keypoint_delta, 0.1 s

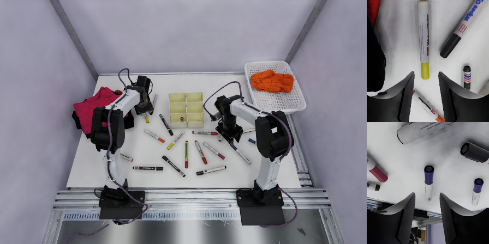R 233 914 419, 12 98 -14, 78 0 63, 35. L -222 910 596, -15 91 38, 93 0 37, 36. Camera 970, -1 86 51, 100 2 0

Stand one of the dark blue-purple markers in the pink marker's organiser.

R503530500495501498502501504 L499531499494501496503501498
